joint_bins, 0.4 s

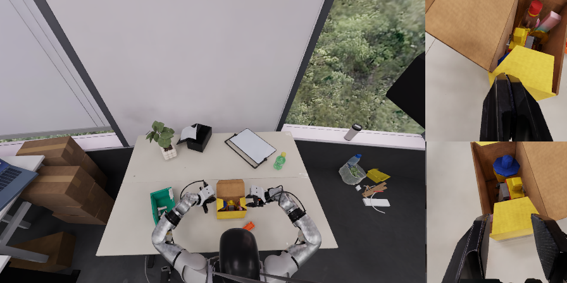R joints -80 -73 60 2 58 32 64, 303 -86 163, 7 73 -68, 99 -14 -5, 36. L joints -61 67 -34 -10 -56 51 -42, 316 81 144, 29 -68 -67, -91 -41 2, 0. Camera -57 70 1039, 65 3 -76, 3 -100 -1

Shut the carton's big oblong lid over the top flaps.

114 141 137 176 102 95 200 255 110 110 113 196 159 90 91 0
